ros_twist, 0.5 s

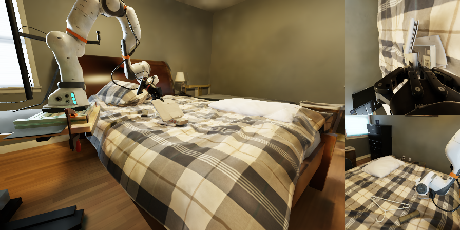R 525 -47 150, 34 -72 -60, -25 55 -80, 14. Camera 219 -1064 305, 34 91 -23, 93 -36 0

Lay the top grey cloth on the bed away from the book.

twist: {linear: {x: 0.010, y: -0.017, z: 0.071}, angular: {x: 0.00, y: 0.00, z: 0.01}}
gripper: {position: 0.000}
